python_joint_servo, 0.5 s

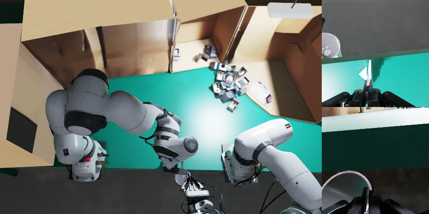R joints 23 -76 140 -127 21 122 139, -99 -152 -110, 92 11 -37, 8 -99 -9, 7. L joints -74 15 -21 -138 8 137 82, -38 -14 35, 1 25 -97, 6 97 25, 3. Camera -300 29 1284, 42 -1 -91, 2 -100 1
right.servo_j([0.410, -1.327, 2.438, -2.213, 0.361, 2.124, 2.425])
right.gripper.move(0.007)
left.servo_j([-1.284, 0.264, -0.363, -2.407, 0.145, 2.398, 1.433])
left.gripper.move(0.003)

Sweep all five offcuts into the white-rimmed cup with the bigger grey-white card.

right.servo_j([0.410, -1.331, 2.437, -2.211, 0.361, 2.124, 2.424])
right.gripper.move(0.000)
left.servo_j([-1.261, 0.200, -0.361, -2.496, 0.092, 2.455, 1.376])
left.gripper.move(0.000)
